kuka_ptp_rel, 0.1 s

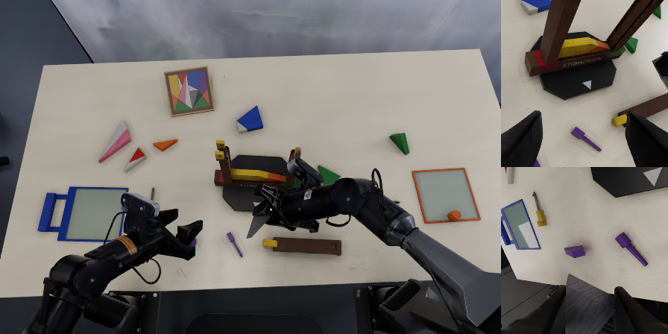R joints 37 79 -49 45 46 30, 186 -22 189, 6 65 -76, -34 -70 -62, 31. L joints -18 41 -28 -34 40 17, 171 140 221, 53 -56 -64, -47 -82 33, 58. Camera 7 6 907, 37 0 -93, -3 -100 -1

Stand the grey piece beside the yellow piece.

R: PTP_REL {A1 2.25, A2 4.31, A3 -0.99, A4 5.18, A5 -2.18, A6 -4.20}
R: GRIP(0.0)
L: GRIP(58.6)
